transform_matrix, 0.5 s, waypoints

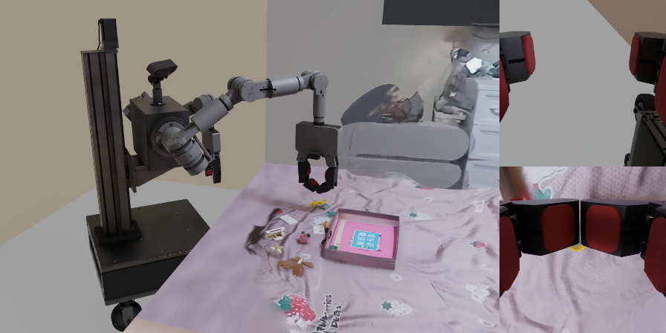R 580 -503 83, 2 0 -100, -56 83 -1, 1. L 465 425 -160, 2 -1 -100, -3 -100 1, 106. Base. Head -52 38. Camera -404 -2050 859, 38 86 -34, 91 -41 0
right matrix: -0.826 -0.563 0.017 0.580 -0.563 0.827 0.000 -0.503 -0.014 -0.009 -1.000 0.083; gripper: 0.001
left matrix: 0.999 -0.027 0.019 0.465 -0.027 -1.000 -0.014 0.425 0.019 0.013 -1.000 -0.160; gripper: 0.106
base: 0.000 0.000 0.000
head: -0.908 0.662

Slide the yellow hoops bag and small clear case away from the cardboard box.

right matrix: -0.834 -0.552 -0.009 0.571 -0.552 0.834 0.003 -0.507 0.006 0.008 -1.000 -0.001; gripper: 0.000
left matrix: 0.999 -0.027 0.019 0.465 -0.027 -1.000 -0.014 0.425 0.020 0.013 -1.000 -0.160
